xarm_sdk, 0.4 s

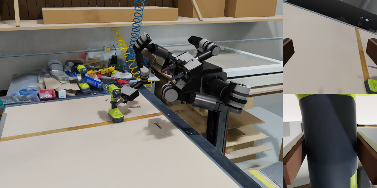R 641 31 103, 87 39 -32, -41 91 1, 43. L 462 442 388, 93 1 -36, 12 -95 30, 74. Camera 1035 1612 757, -32 -88 -34, -94 35 0
right.set_servo_cartesian([640.9, 30.8, 102.7, 178.2, 71.6, -157.7])
right.set_gripper_position(497)
left.set_servo_cartesian([461.9, 442.4, 388.2, 140.2, -62.4, 43.7])
left.set_gripper_position(850)

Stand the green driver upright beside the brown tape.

right.set_servo_cartesian([641.0, 31.1, 104.4, 178.9, 71.7, -156.9])
right.set_gripper_position(850)
